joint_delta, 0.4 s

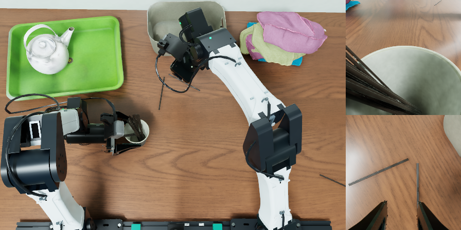R joints 25 129 116 -57 -12 -31, 457 -5 123, 22 33 -92, 84 -54 0, 25. L joints 6 114 48 -37 76 103, 274 118 63, 6 -97 -23, -100 -6 0, 66. Camera 44 39 904, 33 -3 -94, -1 -100 3

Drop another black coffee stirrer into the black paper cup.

R483534518517479456501 L500500500500500500499
